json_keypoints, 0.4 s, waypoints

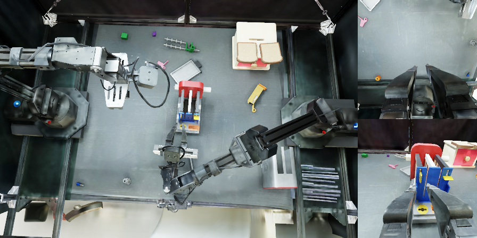R -50 13 97, 100 -9 -3, -9 -99 9, 16. L 4 177 268, 1 -11 -99, -100 -2 -1, 13. Camera -277 1 1035, 26 2 -97, 4 -100 -1
{"right": {"points": [-169.5, 24.8, 101.1, -48.4, 31.2, 95.6, -51.7, -4.3, 98.7]}, "left": {"points": [2.4, 190.3, 387.3, -12.7, 176.6, 267.8, 20.5, 177.2, 268.2]}}

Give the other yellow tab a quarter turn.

{"right": {"points": [-171.4, 26.3, 100.5, -50.4, 35.3, 99.9, -53.1, -0.6, 99.8]}, "left": {"points": [1.7, 182.2, 377.3, -14.7, 171.8, 257.7, 18.8, 171.8, 257.8]}}
